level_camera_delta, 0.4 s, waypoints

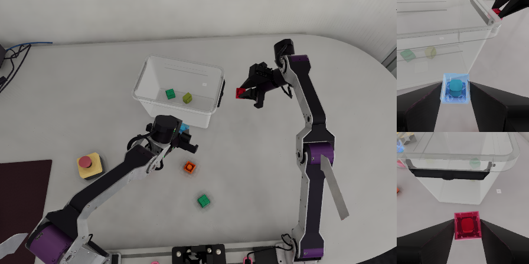R 137 782 505, -65 75 13, 18 -1 98, 32. L -66 777 363, 33 67 66, 89 1 -45, 32. Camera 923, -2 91 41, 100 2 0

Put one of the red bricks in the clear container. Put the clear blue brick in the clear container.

R453414494506513503474 L469411562501500498475
